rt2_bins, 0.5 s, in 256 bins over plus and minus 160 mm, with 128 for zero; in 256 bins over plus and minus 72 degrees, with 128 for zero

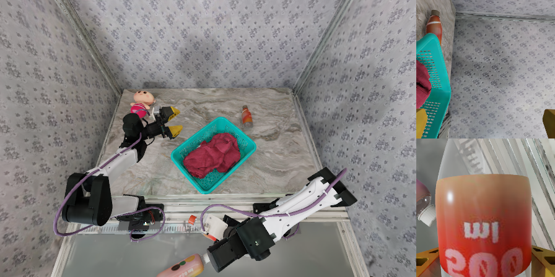R -92 -46 136, 12 29 -95, 91 -42 -1, 59. L 333 121 248, 46 -89 -5, 7 -2 100, 93. Camera -113 -3 855, 50 0 -86, 0 -100 -1

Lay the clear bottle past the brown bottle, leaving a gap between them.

0 215 99 160 126 129 110 208 116 118 125 128 129 128 0
